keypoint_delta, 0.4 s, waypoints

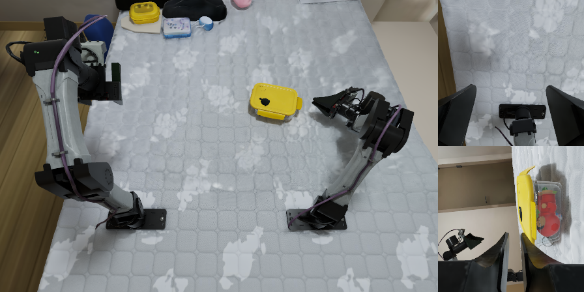R 401 789 619, -70 11 70, 7 99 -9, 14. L -327 576 449, -2 89 46, 100 1 2, 87. Camera 889, 1 89 46, 100 -1 0

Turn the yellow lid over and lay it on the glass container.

R503486502498501498499492501 L500500500
